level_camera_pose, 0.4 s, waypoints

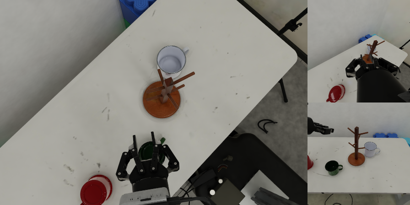R -23 569 -3, -13 56 82, 98 -2 17, 41. Camera 914, 0 99 15, 100 0 0
R494642249487556582598498517041

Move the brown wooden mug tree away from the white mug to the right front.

R517637265471553580594499535042
